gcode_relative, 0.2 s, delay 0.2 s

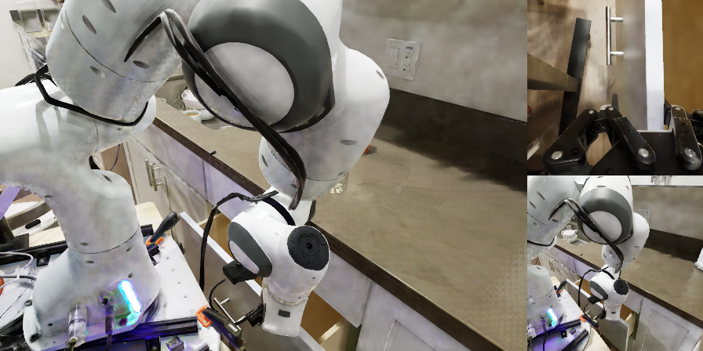R 270 -74 -232, 3 40 -92, 99 14 9, 51. Camera 7 -505 438, 43 74 -51, 86 -51 0

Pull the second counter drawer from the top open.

G91 G1 X-6.0 Y-0.2 Z0.4 A-0.5 B1.7 C-0.2 S49.8
